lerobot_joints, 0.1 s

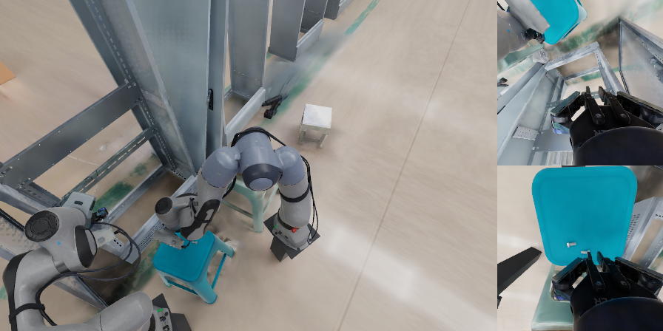R joints 48 17 13 -133 -10 150 124, 249 78 42, 1 0 -100, 82 58 1, 20. L joints -2 -62 -11 -159 -6 125 -7, 344 309 373, 45 1 -89, 2 100 2, 26. Camera -227 20 1208, 44 -31 -84, -58 -82 0
{"right_j1.pos": 47.5, "right_j2.pos": 17.4, "right_j3.pos": 13.4, "right_j4.pos": -132.6, "right_j5.pos": -9.9, "right_j6.pos": 149.6, "right_j7.pos": 124.0, "right_grip.pos": 23, "left_j1.pos": -2.5, "left_j2.pos": -61.9, "left_j3.pos": -11.3, "left_j4.pos": -159.2, "left_j5.pos": -6.2, "left_j6.pos": 124.8, "left_j7.pos": -6.5, "left_grip.pos": 30}

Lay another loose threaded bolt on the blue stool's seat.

{"right_j1.pos": 44.3, "right_j2.pos": 6.0, "right_j3.pos": 15.0, "right_j4.pos": -137.8, "right_j5.pos": -3.1, "right_j6.pos": 143.3, "right_j7.pos": 116.3, "right_grip.pos": 22, "left_j1.pos": -2.5, "left_j2.pos": -61.9, "left_j3.pos": -11.3, "left_j4.pos": -159.2, "left_j5.pos": -6.2, "left_j6.pos": 124.8, "left_j7.pos": -6.5, "left_grip.pos": 30}
